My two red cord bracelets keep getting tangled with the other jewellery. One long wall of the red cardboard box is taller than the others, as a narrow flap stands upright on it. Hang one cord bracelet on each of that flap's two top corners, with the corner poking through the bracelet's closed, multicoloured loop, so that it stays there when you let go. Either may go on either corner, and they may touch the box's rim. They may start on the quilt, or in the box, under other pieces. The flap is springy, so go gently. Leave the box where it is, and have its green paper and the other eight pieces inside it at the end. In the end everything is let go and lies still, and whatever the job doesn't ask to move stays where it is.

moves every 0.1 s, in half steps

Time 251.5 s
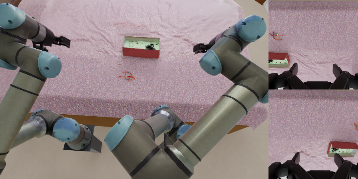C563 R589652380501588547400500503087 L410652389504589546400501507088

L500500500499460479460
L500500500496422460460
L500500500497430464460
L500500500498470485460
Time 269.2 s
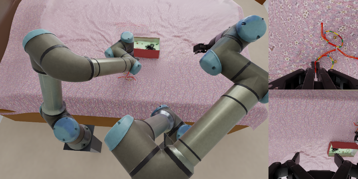C563 R589652380501588547400500503087 L493745419500600500419500441006

L500500500500500500495
hold
hold
hold
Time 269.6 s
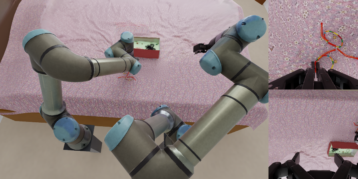C563 R589652380501588547400500503087 L493745419500600500419500441006

hold
L502484501
L500470500
L500472500
L500486500
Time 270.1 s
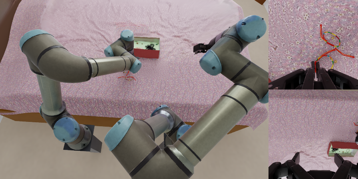C563 R589652380501588547400500503087 L493741419500600500419500441006

hold
hold
L493462517
L489428532
L482398553
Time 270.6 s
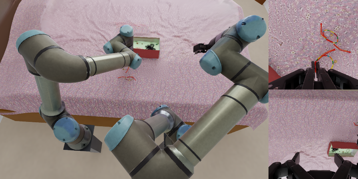C563 R589652380501588547400500503087 L492733422500600500419500441005

L478400558
L475398566
L475400564
L483436541
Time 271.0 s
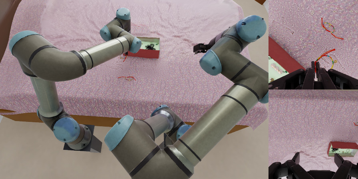C563 R589652380501588547400500503087 L488715433500600500419500441005

L493474519
L498504499
L500504500
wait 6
L499504504499494496495
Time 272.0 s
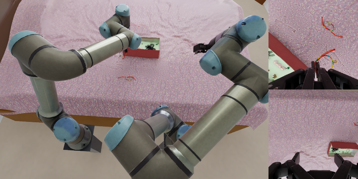C563 R589652380501588547400500503087 L487714435500600500419500441005

L497510520493476486495
L491516543487452472495
L482518568479430461495
L474514584475420454495
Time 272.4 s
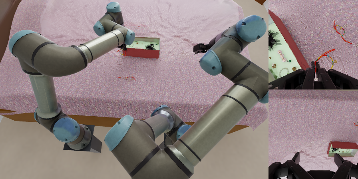C563 R589652380501588547400500503087 L485716443519598494442506419005

L465508592473418454495
L460500591472424456495
L459494576477440463495
L470494552484460475495
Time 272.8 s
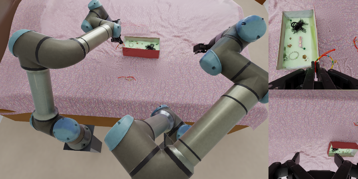C563 R589652380501588547400500503087 L478717458547588493483501401005

L486496523493482488495
L497498505
hold
hold
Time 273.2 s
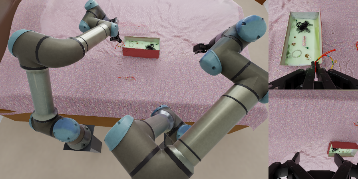C563 R589652380501588547400500503087 L477716459550587494488500401005

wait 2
L516514500
L548544500
L563558498
L542544497
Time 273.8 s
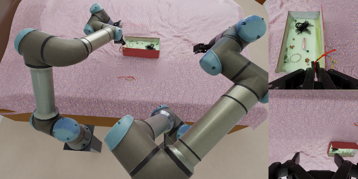C563 R589652380501588547400500503087 L485723459550586494488500401005

L515514500
hold
hold
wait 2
L500500500500500500514
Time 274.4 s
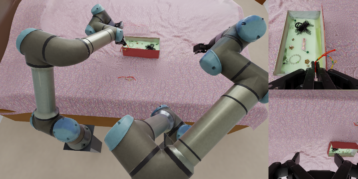C563 R589652380501588547400500503087 L485724459550586494488500401005

L500500500500500500513
L500500500500500500513
hold
L489480501
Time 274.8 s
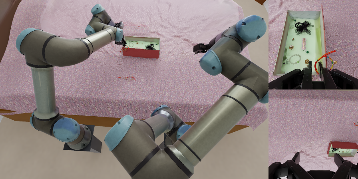C563 R589652380501588547400500503087 L485724459550586494488500401019

L477460502
L459440506
L452434508
L434428516
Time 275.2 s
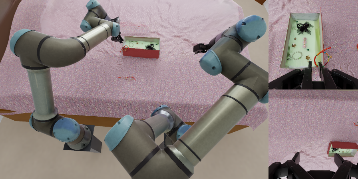C563 R589652380501588547400500503087 L478715460550587494488499401019

L418424520
L405422525
L405424523
L440450515
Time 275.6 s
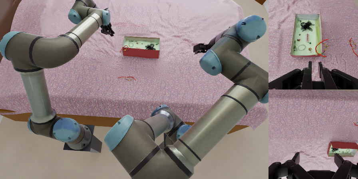C563 R589652380501588547400500503087 L463702464550587494488499401019

L473474507
L500494500
L500496500
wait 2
R500500500500500500460
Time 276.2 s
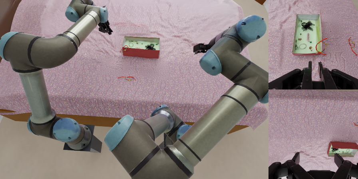C563 R589652380501588547400500503087 L461700465550586494488500401019

R500500500500500500460
R500500500500500500460
R500500500500500500460
R500500500500500500463
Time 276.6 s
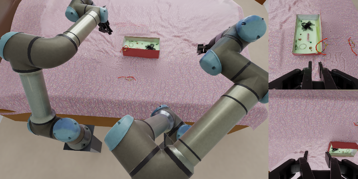C563 R589652380501588547400500503040 L461700465550586494488500401019

R500500500500500500471
R500500500500500500484
hold
hold
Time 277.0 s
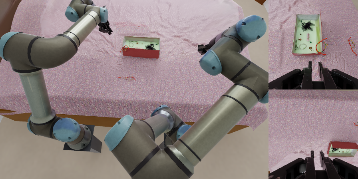C563 R589652380501588547400500503017 L461700465550586494488500401019

hold
R497502503500498500500
R492510516496490499500
R478524536492476498500
R464542559489464495500
R445556575487452495500
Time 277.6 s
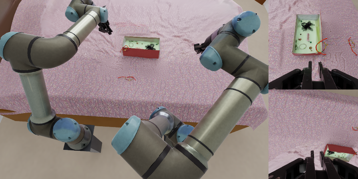C563 R585657387496591542401501488017 L461700465550586494488500401019

R421574589484444492500
R396592597482436489500
R366610599481430487500
R339624592481424487500
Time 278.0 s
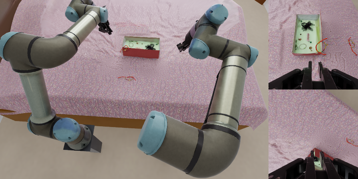C563 R566674404488595528414504450017 L461700465550586494488500401019

R312638579481422485500
R292652559482420483500
R280658533484422481500
R279660506484422481500
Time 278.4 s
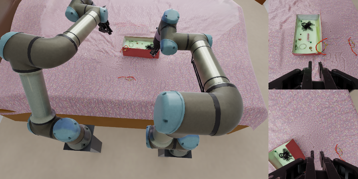C563 R529701413489599511448504415017 L461700465550586494488500401019

R284658481488426482500
R301648462490432483500
R325634448494442484500
R358612444493452486500
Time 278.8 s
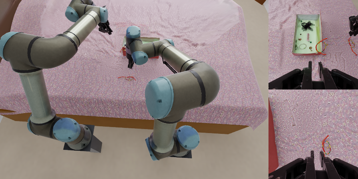C563 R494727406496600502487501401017 L461700465550586494488500401019

R393588449496464491500
R436554469497476495500
R473524487499490498500
R493508494
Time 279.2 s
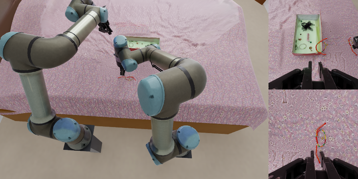C563 R484736401500600500500500400017 L461700465550586494488500401019

hold
hold
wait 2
R498516499
R498546501
